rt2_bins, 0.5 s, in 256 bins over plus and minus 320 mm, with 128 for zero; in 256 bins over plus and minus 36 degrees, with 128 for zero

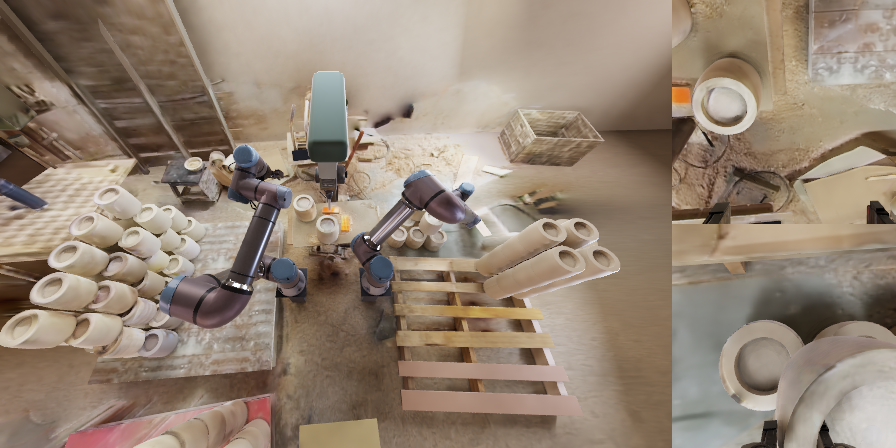R 418 -728 314, 0 0 -100, 13 99 0, 27. L 382 298 750, 48 2 -88, -1 100 2, 88. Camera -340 -8 1534, 51 -1 -86, -1 -100 0

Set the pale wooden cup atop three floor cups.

0 127 126 124 128 129 122 255 128 128 128 128 128 128 0
